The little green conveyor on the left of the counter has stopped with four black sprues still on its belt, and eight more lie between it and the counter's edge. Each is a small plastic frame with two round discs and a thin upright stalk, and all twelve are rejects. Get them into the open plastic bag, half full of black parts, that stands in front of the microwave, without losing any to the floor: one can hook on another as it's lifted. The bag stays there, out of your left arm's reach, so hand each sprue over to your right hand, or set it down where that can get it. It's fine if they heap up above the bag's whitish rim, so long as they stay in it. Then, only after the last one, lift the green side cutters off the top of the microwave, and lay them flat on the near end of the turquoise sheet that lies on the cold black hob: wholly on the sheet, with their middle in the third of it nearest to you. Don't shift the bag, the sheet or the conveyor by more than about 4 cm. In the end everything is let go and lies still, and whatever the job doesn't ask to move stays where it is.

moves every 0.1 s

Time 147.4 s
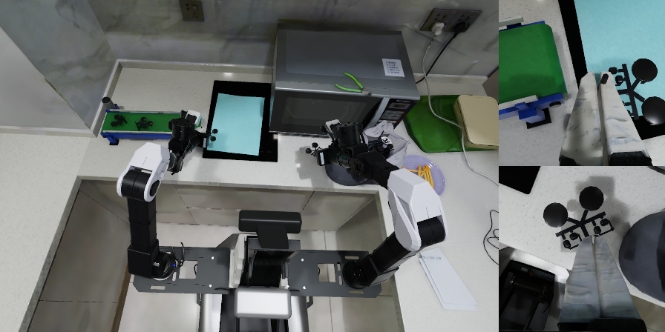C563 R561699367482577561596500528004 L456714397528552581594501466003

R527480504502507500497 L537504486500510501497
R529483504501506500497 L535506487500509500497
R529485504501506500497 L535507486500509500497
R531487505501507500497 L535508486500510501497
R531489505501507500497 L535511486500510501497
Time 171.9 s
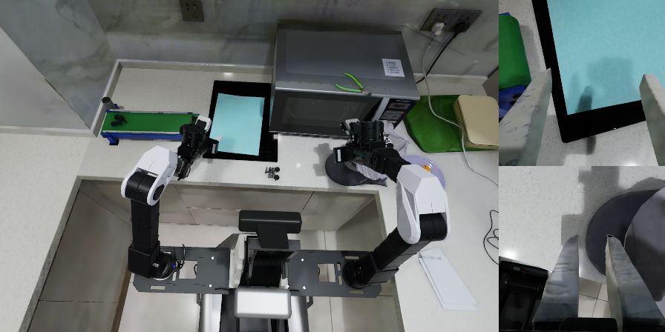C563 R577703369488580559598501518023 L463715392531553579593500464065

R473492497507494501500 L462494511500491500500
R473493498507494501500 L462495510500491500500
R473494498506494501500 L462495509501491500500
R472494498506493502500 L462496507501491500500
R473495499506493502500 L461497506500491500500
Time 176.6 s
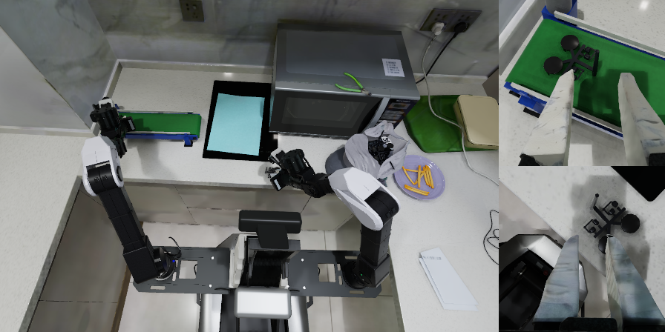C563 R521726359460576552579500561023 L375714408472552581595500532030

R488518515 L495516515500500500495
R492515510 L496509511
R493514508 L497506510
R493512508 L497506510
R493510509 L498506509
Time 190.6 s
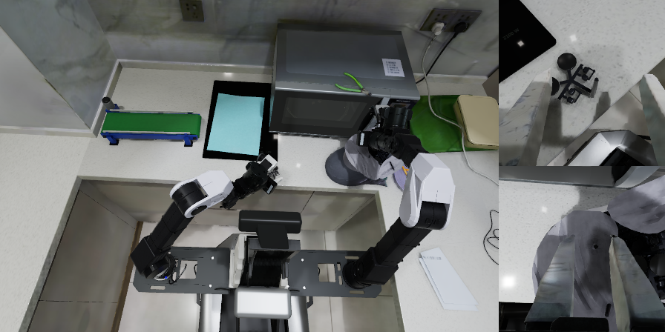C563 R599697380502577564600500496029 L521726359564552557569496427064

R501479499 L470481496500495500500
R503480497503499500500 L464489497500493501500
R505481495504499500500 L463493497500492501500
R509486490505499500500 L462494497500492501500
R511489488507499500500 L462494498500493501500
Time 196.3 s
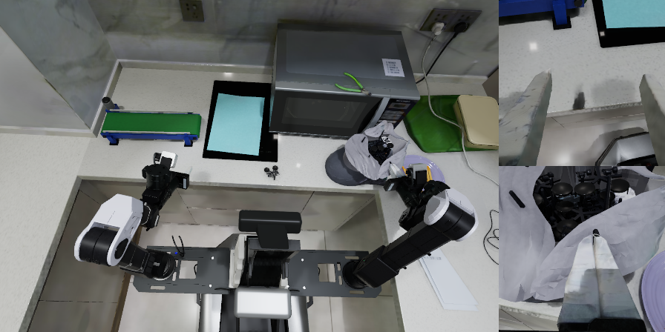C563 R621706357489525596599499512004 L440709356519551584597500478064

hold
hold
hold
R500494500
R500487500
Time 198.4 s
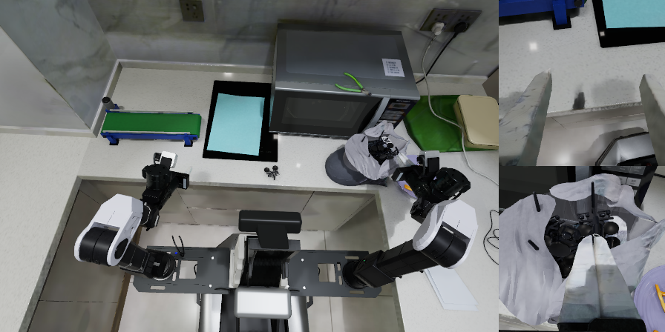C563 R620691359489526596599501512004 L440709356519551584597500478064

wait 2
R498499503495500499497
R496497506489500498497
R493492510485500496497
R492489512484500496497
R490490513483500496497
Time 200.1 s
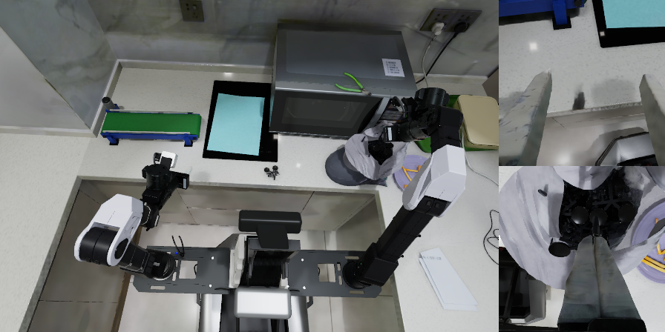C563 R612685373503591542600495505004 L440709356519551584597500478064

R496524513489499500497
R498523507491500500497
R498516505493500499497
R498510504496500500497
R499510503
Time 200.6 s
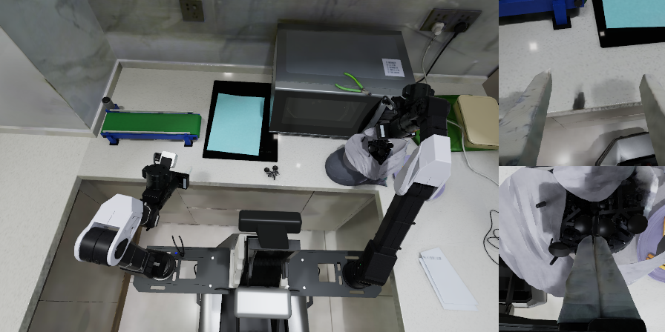C563 R611692376503595532600495506004 L440709356519551584597500478064

R500510501
R500511499
R500508499
R500503498
hold
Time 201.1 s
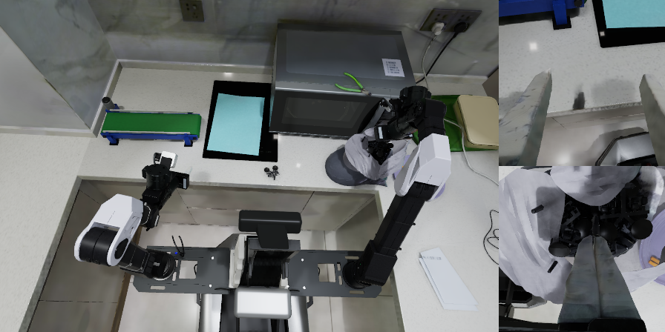C563 R612695376503595531600495506004 L440709356519551584597500478064

hold
hold
hold
hold
hold
hold
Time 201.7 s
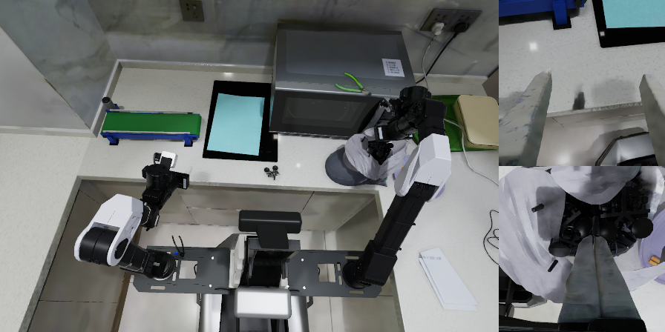C563 R611695376503595531600495506004 L440709356519551584597500478064

R500500500500500500521
R500500500500500500521
R500500500500500500514
hold
hold
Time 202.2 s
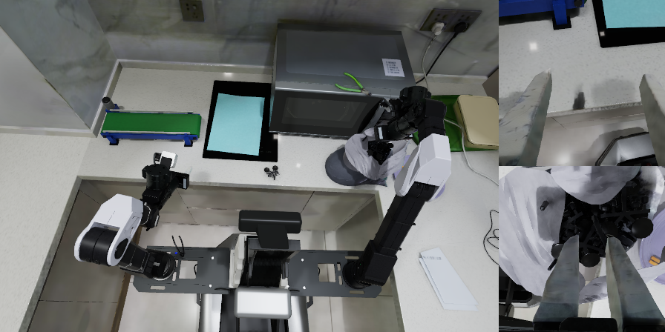C563 R611695376503595531600495506023 L440709356519551584597500478064

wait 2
R499491499504501500500
R499481497508503500500
R490475492512504502500
R480473489515504503500
R475478487514501502500
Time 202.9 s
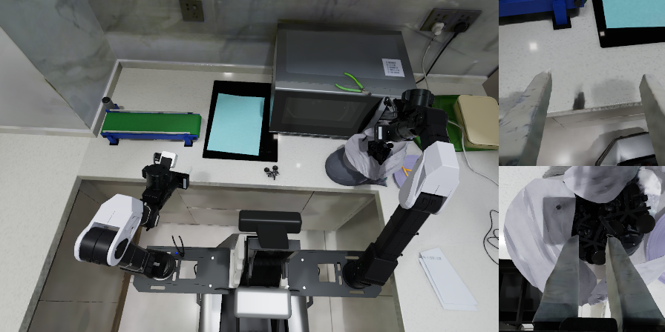C563 R608690375503589545600497499023 L440709356519551584597500478064

R475483489511499501500
R480488491508500501500
R484492493506500501500
R487495494505499501500
R489496495504499501500
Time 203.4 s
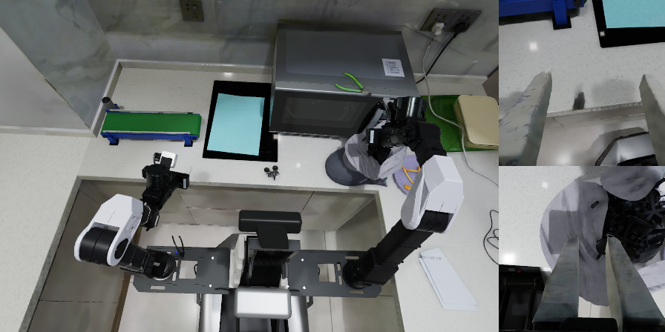C563 R599686372501584555600499499023 L440709356519551584597500478064

R491496496503500501500
R491496497503500500500
R492497497503500500500
R491497497503500501500
R495497498
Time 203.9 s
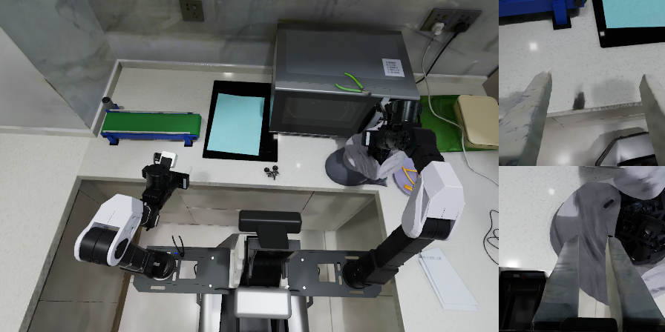C563 R596685371500581558600501498023 L440709356519551584597500478064

R497498499
hold
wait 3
R491503496501497500500
R482506492501495500500
R473509487500493500500
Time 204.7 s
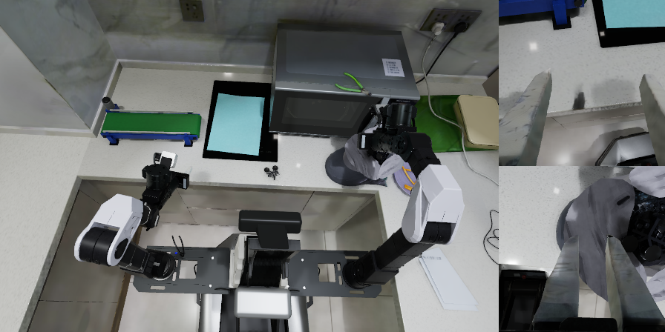C563 R591687369498581559600501502023 L440709356519551584597500478064

R468509486501492500500
R466511486501491500500
R466512487501491500500
R467514488501491500500
R467516489501491500500
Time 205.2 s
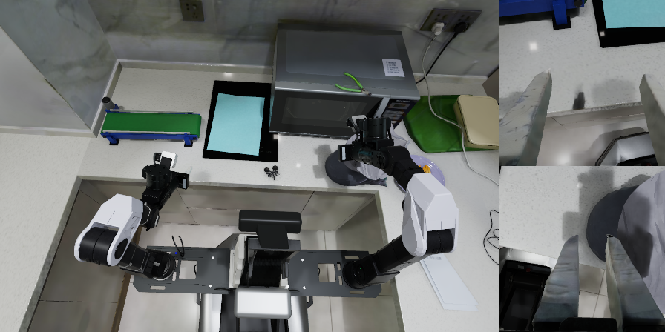C563 R575693364490580560599501516023 L440709356519551584597500478064

R467518490501491501500
R467519491501491501500
R468520492500491500500
R468521493500490500500
R468522494500491500500
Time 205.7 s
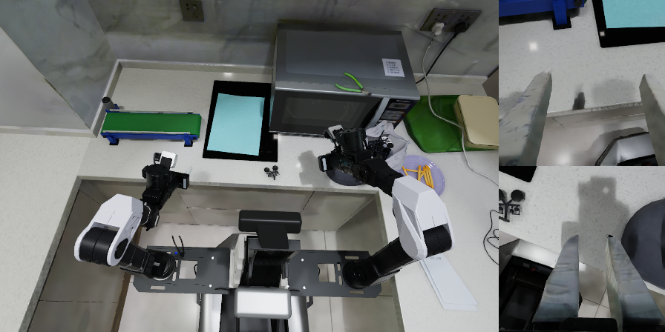C563 R560701361480577560595501530023 L440709356519551584597500478064

R469525493499491499500
R468525493499491499500
R468525494500491500500
R468525494499491500500
R469526493499491499500
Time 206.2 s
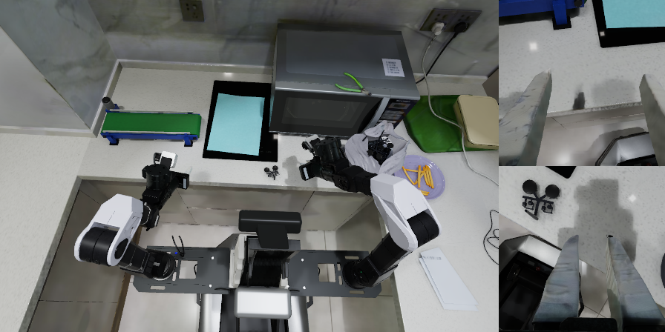C563 R545711359471576558590501544023 L440709356519551584597500478064

R469526493499491499500
R470526493499492499500
R481519495499494499500
R484516496499495499500
R484515496499495500500
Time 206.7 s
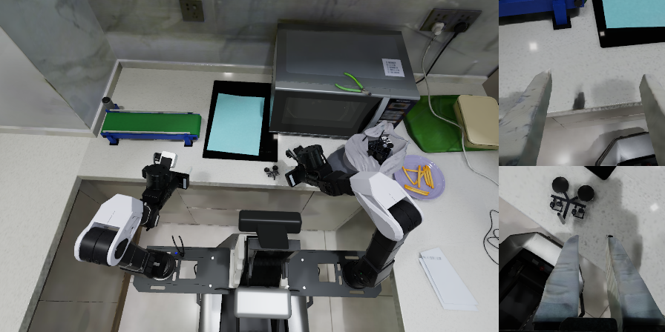C563 R534719358466576555585501552023 L440709356519551584597500478064

R483514496500495500500
R487514496499496499500
R489511497499497499500
R491509498499497499500
R492507499
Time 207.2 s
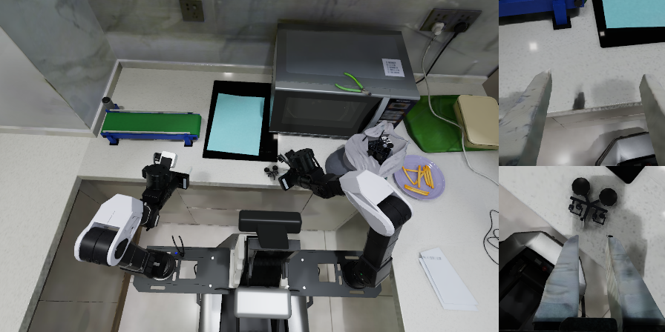C563 R528723356463577553582501557023 L440709356519551584597500478064

R493507499500498500500
R492506499
R493506499500498500500
R495506499
R498504500
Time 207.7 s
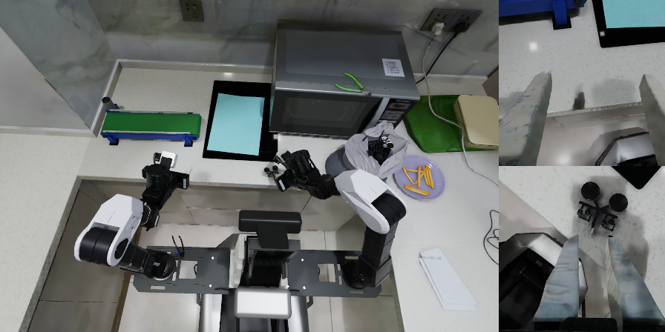C563 R526725357461576553581501559023 L440709356519551584597500478064

R499502500
hold
hold
R497508502
R495515504
R497514503
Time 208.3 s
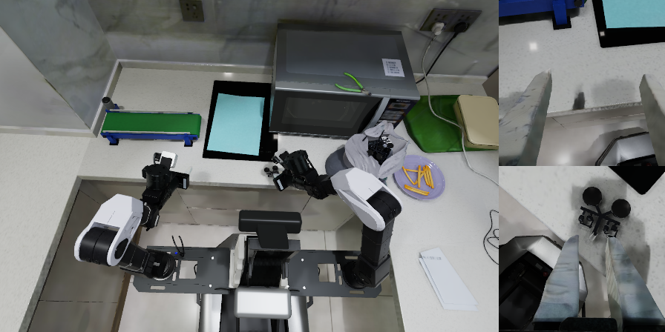C563 R524727358461575553581501559023 L440709356519551584597500478064

R498515502
R498514503
R497514503
R498513502
R499509501
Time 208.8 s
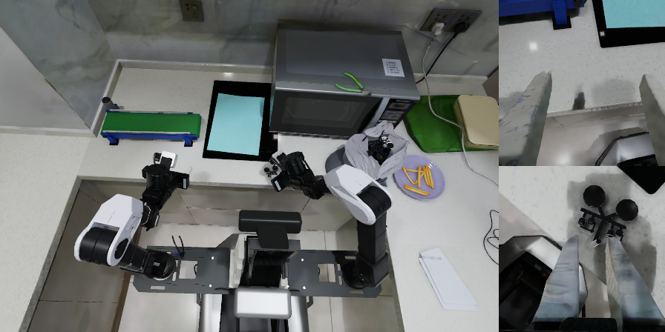C563 R523732359461576552581501559023 L440709356519551584597500478064

R499508502
R498507502
R498509502
R498509502
R499506502
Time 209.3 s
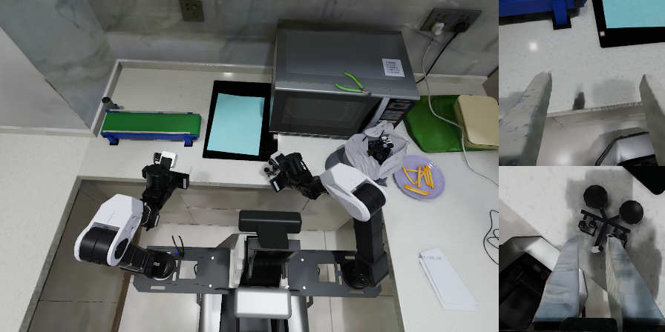C563 R522735360461576552581501559023 L440709356519551584597500478064

R500503501
hold
hold
hold
R501500500500500500477
R501500500500499500477
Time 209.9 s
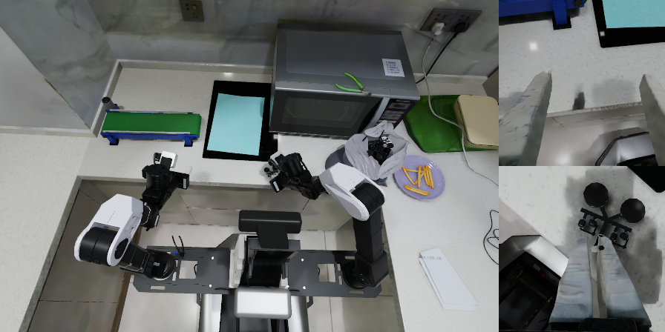C563 R522736360461576552580501559007 L440709356519551584597500478064

R500500500500500500490
hold
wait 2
R500488500
R500477500
R500469500
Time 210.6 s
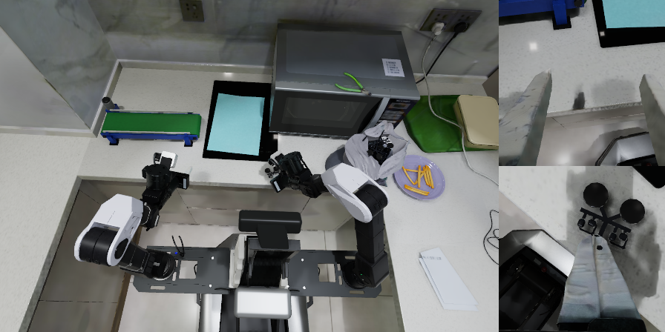C563 R523733359463578550580501560004 L440709356519551584597500478064

R498464503
R498474503
R499487502
R500496500
hold
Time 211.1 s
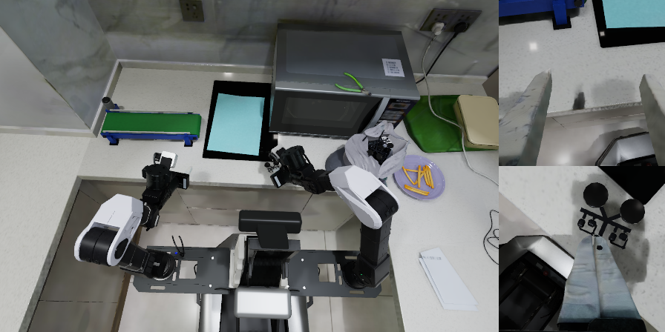C563 R522725360461576552580500560004 L440709356519551584597500478064

hold
R508493502500505500497
R516487503500510500497
R524478505501514500497
R527472506502516501497
R528469506502517501497
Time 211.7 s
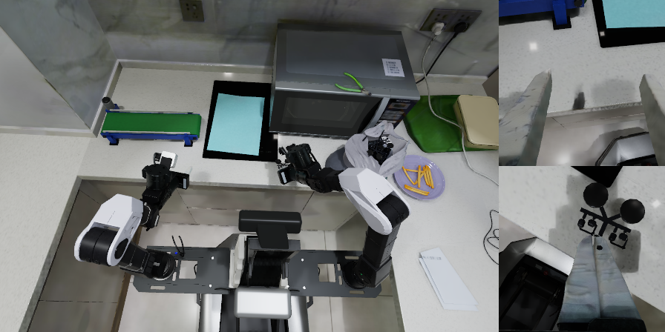C563 R532720361474578557591500541004 L440709356519551584597500478064

R528469506502517501497
R528469507502517501497
R528470507502517501497
R528471506502517501497
R528471506502517501497
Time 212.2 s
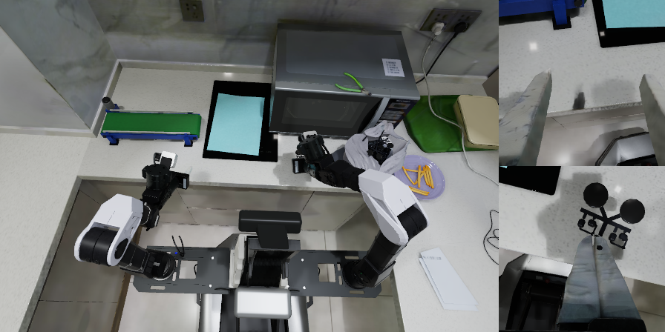C563 R546707363492577563599500512004 L440709356519551584597500478064

R529471506502517500497
R529471506502517500497
R529472506501517501497
R529473506501517501497
R530475507502517500497
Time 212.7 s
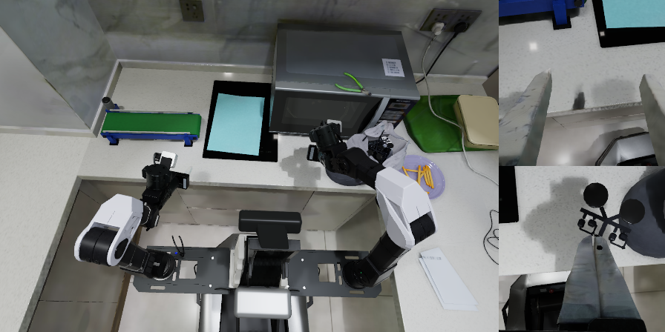C563 R560695365512577563598500481004 L440709356519551584597500478064

R531477507501517500497
R533481507501518500497
R534483508501519500497
R535489508500518500497
R536492510500518500497
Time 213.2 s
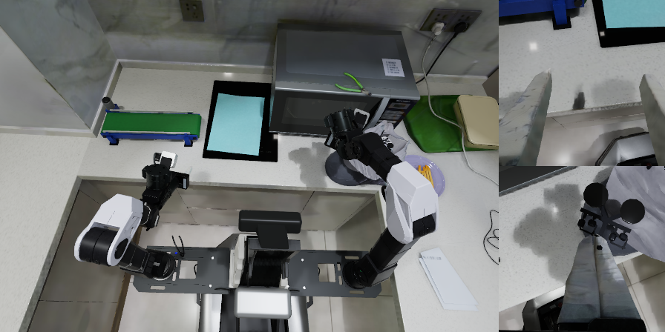C563 R576686367530576558588501452004 L440709356519551584597500478064

R538496510500518500497
R538498510499518500497
R539499509499518499497
R538499510500518499497
R533508509499515500497
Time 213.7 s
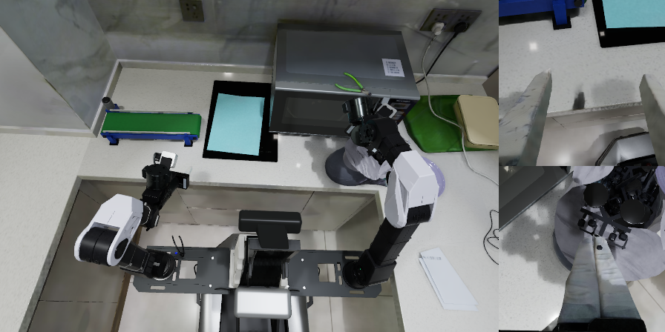C563 R593684370545576547571502430004 L440709356519551584597500478064

R526515507499512500497
R519516504499509500497
R509516502499504500497
R504515501
R502514500
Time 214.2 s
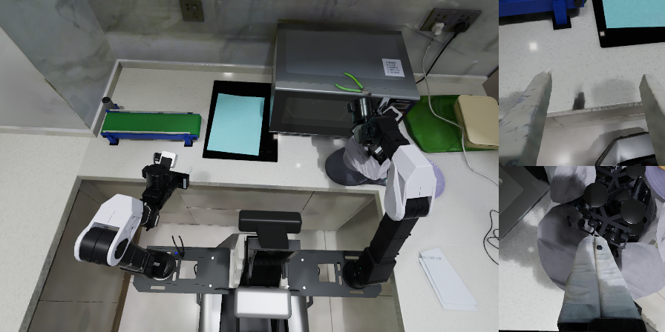C563 R600690372550576542562502422004 L440709356519551584597500478064

R502511499
R501509499
R501508500
R501508500
R501509499
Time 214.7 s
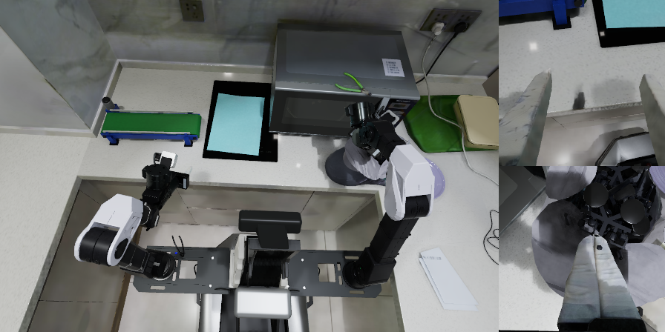C563 R600695372550576541562502421004 L440709356519551584597500478064

R501507499
R501503499
hold
hold
hold
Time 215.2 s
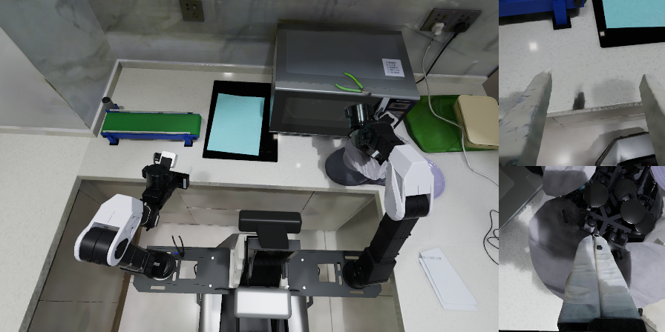C563 R600696372550576541562502421004 L440709356519551584597500478064

R501500500500501499521
R500499500500501499521
R499490499500500500514
R499481497
R499471500503494500500
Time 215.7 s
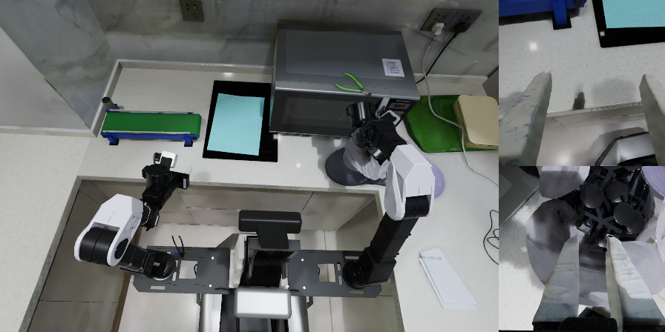C563 R601693371551576540563500422023 L440709356519551584597500478064

R498465502505488500500
R498464504507485500500
R498465505509484500500
R498470505509484500500
R499473504508484500500
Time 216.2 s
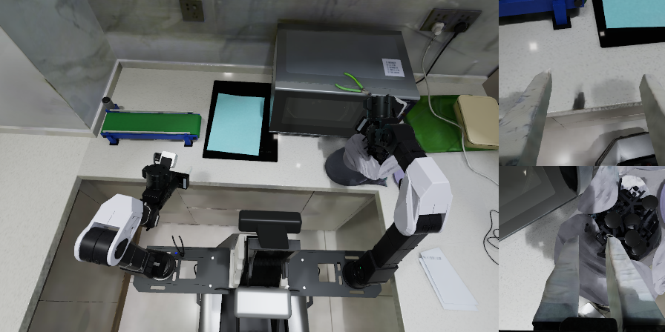C563 R599679375536571560583505444023 L440709356519551584597500478064

R499474504508484500500
R500475505508484499500
R500477506508484499500
R500480508507484500500
R500483510506484500500
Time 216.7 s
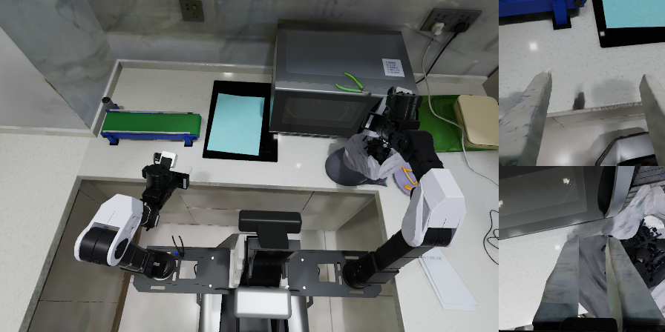C563 R596670378514563576596509475023 L440709356519551584597500478064

R500485512506484499500
R500487515507484499500
R500490516507484500500
R501495518506484500500
R502497520505484499500
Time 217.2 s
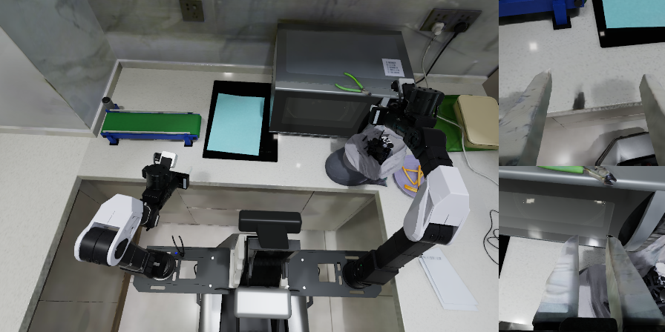C563 R594663385488553584599508508023 L440709356519551584597500478064

R501500523505484499500
R501503525505484500500
R501505525504484500500
R502507525504485499500
R502507518502492500500
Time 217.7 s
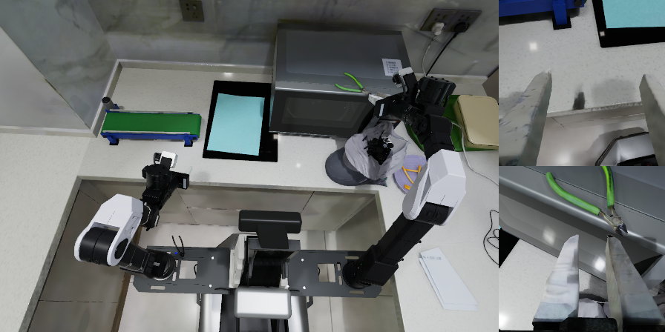C563 R594662395465545582593504537023 L440709356519551584597500478064

R502508515501493500500
R499505514502491500500
R500503515502492500500
R501505513501493500500
R501506511500494500500
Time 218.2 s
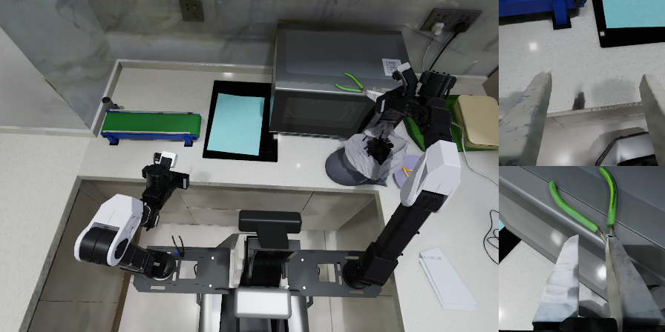C563 R593662400454542579587502550023 L440709356519551584597500478064

R501505510501495500500
R500504510501495500500
R500504510501494500500
R501504508500496500500
R502506505
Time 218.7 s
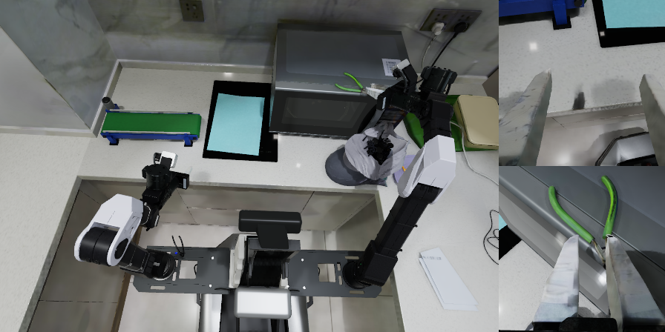C563 R593662403447540575582500558023 L440709356519551584597500478064

R501504502
hold
hold
hold
hold
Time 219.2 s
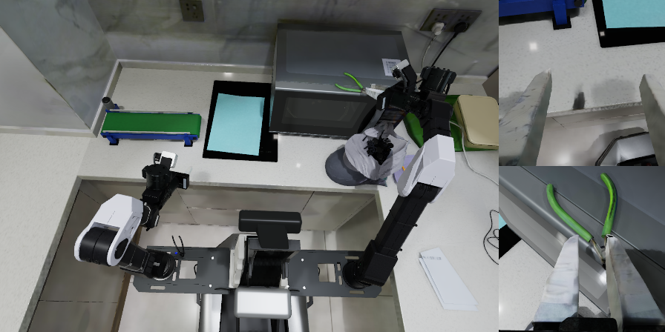C563 R593663404447540575582501558023 L440709356519551584597500478064

hold
R497504504500498500522
R495507507500496500522
R494512510500496500512
R494515510499497500500
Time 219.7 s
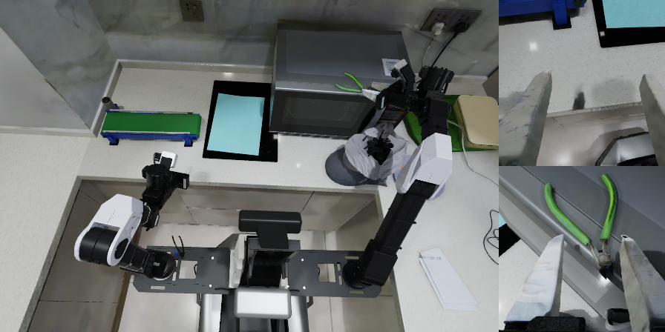C563 R592665406445540573580500561045 L440709356519551584597500478064

R494513508499497500500
R495509506
R497508504
R497509503
R497507502
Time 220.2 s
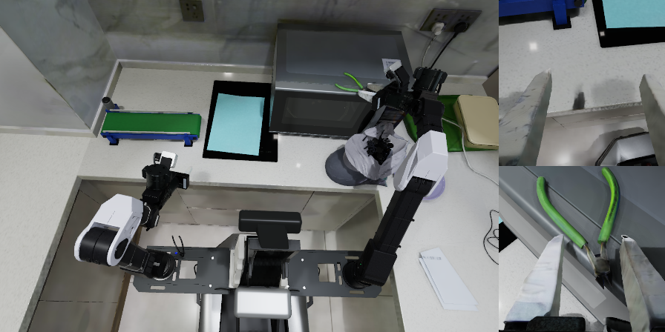C563 R592669409443540572578500562045 L440709356519551584597500478064

R497506502
R498506503
R498505501
R497503500
R497501500
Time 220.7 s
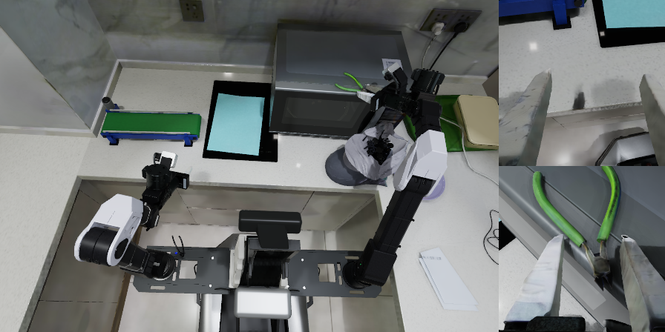C563 R591671409443540572578500562045 L440709356519551584597500478064

R497501500
R498500500
R498500500
hold
hold
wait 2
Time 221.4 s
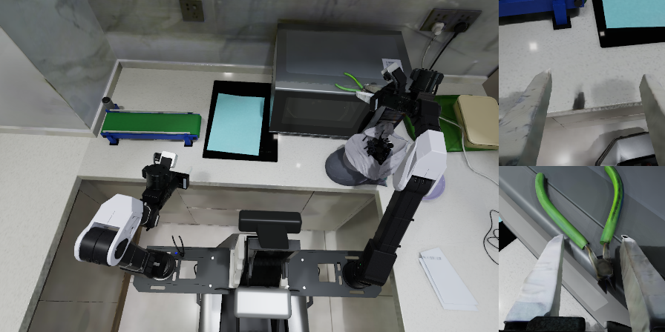C563 R591671409443540571578500563045 L440709356519551584597500478064

R500500500500499500460
R500500500500499500460
R501502500500500500470
R501502500500500500487
R501500500500500500487
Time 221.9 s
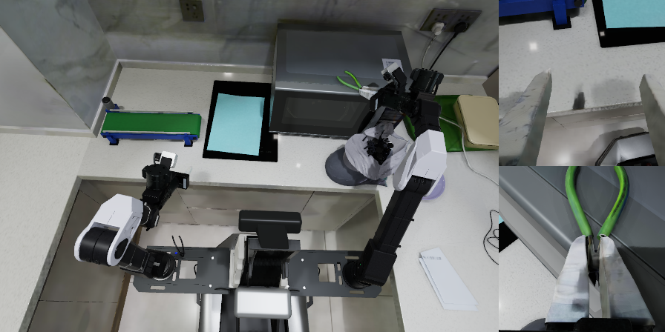C563 R590671409442540571577500563013 L440709356519551584597500478064

R501500500500500500487
hold
hold
R500494500
R500488500
